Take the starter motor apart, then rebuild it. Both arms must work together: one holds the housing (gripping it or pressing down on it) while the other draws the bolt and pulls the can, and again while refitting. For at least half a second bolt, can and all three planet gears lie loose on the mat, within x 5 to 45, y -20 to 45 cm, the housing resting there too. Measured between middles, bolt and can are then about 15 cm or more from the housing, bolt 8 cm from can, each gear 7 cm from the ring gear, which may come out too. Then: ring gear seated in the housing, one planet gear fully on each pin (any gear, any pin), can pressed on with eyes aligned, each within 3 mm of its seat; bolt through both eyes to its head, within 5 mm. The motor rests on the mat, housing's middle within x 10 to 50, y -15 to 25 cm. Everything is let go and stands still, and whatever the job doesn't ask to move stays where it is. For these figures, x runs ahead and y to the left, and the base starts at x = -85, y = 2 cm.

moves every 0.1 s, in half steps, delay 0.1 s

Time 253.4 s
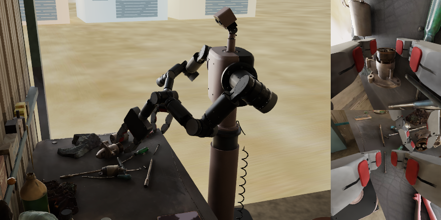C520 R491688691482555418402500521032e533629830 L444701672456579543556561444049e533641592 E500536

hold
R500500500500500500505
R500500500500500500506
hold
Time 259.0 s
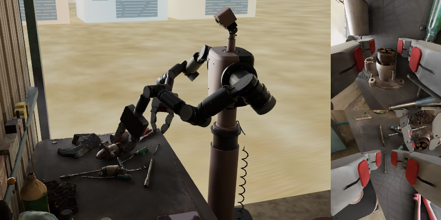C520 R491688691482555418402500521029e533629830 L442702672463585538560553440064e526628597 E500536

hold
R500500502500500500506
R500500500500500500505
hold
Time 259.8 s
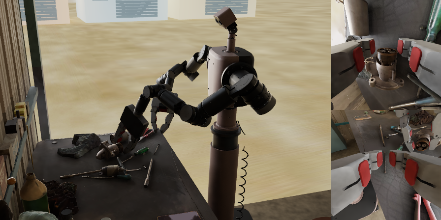C520 R491688691482555418402500521026e533629830 L442702672463585538560553440064e526628597 E500536

R500500500500500500506
hold
hold
hold
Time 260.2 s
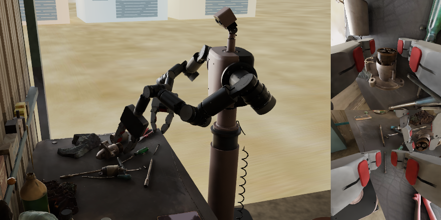C520 R491688691482555418402500521032e533629830 L442702672463585538560553440064e526628597 E500536

hold
R500500502500500500506
R500500502500500500506
hold
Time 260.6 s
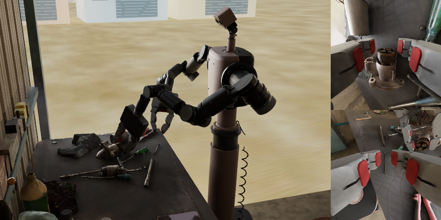C520 R491688691482555418402500521033e533629830 L442702672463585538560553440064e526628597 E500536

hold
hold
hold
R500500500500500500506
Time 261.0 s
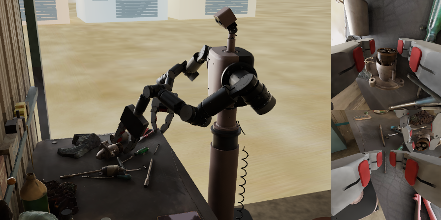C520 R491688691482555418402500521027e533629830 L442702672463585538560553440064e526628597 E500536

R500500500500500500506
hold
hold
hold
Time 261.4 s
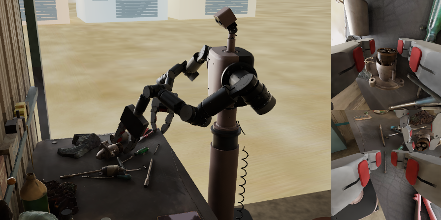C520 R491688691482555418402500521030e533629830 L442702672463585538560553440064e526628597 E500536

hold
R500502500500500500505
R500502500500500500506
hold
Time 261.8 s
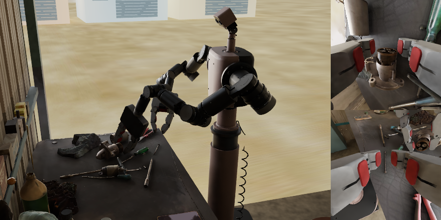C520 R491688691482555418402500521033e533629830 L442702672463585538560553440064e526628597 E500536

hold
hold
hold
hold
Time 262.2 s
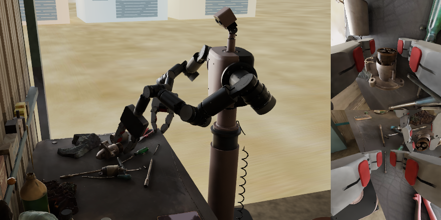C520 R491688691482555418402500521025e533629830 L442702672463585538560553440064e526628597 E500536

R500500500500500500506
R500500500500500500505
hold
hold
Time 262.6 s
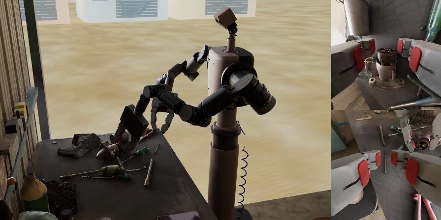C520 R491688691482555418402500521033e533629830 L442702672463585538560553440064e526628597 E500536

hold
hold
R500500500500500500506
R500500500500500500505
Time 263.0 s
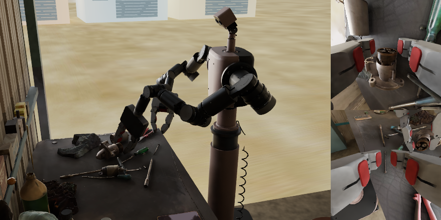C520 R491688691482555418402500521032e533629830 L442702672463585538560553440064e526628597 E500536

hold
hold
hold
hold
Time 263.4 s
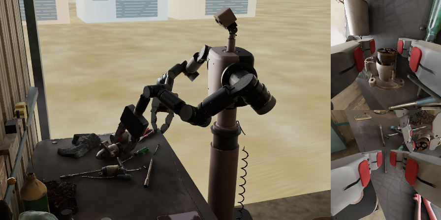C520 R491688691482555418402500521025e533629830 L442702672463585538560553440064e526628597 E500536

R500500500500500500506
hold
hold
hold
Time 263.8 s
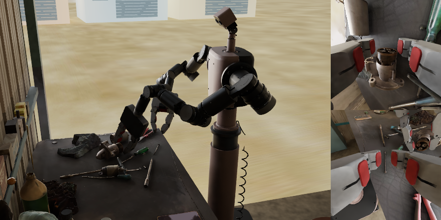C520 R491688691482555418402500521031e533629830 L442702672463585538560553440064e526628597 E500536

L500502500
L502500498
R500500500500502500506 L500500496
L498502498
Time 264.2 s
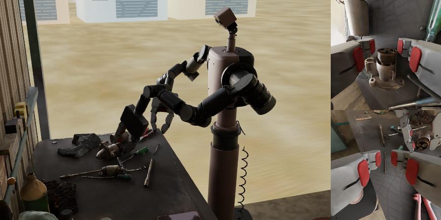C520 R491688691482555418402500521033e533629830 L442702673463585538560553440064e526628597 E500536

L496502496
L496500496
L496500496
R500500500500500500505 L494502495
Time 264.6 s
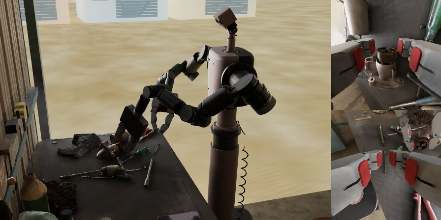C520 R491688691482555419402500522025e533629830 L442702672463585538560553440064e526628597 E500536

R500500500500500500506 L496502498
hold
hold
hold
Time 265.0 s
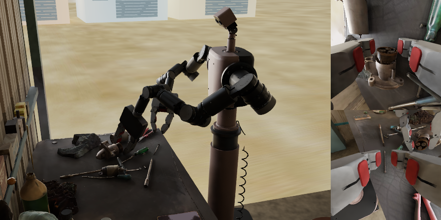C520 R491688691482555419402500522032e533629830 L442703671463585538560553440064e526627597 E500536

hold
hold
R500500500500500500506
R500502500500500500506
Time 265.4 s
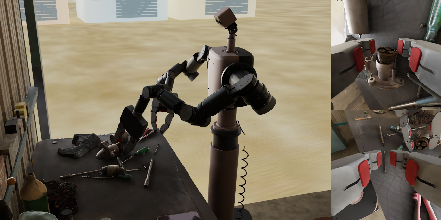C520 R491688691482555419402500522030e533629830 L442703671463585538560553440064e526627597 E500536

hold
hold
hold
R500500500500500500505
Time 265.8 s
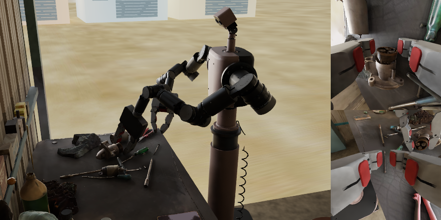C520 R491688691482555419402500522025e533629830 L442703671463585538560553440064e526627597 E500536

R500500500500500500506
hold
hold
hold
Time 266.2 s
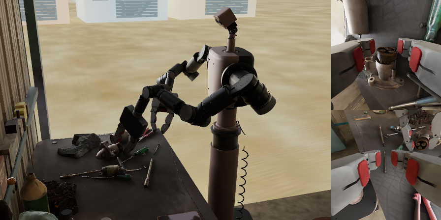C520 R491688691482555419402500522032e533629830 L442703671463585538560553440064e526627597 E500536

hold
hold
R500500500500500500506
R500500500500500500506
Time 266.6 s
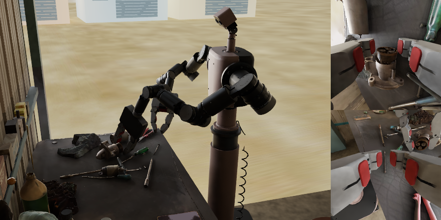C520 R491688691482555419402500522030e533629830 L442703671463585538560553440064e526627597 E500536

hold
hold
L502498498
L504498498
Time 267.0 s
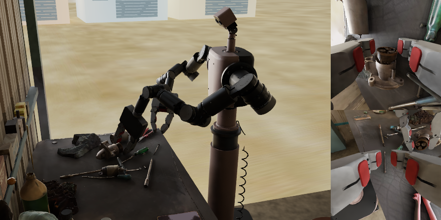C520 R491688691482555419402500522031e533629830 L442703671463585538560553440064e526627597 E500536

L504498500500500500506
R500500500500500500506 L504498500500500500506
R500502500500500500506
hold
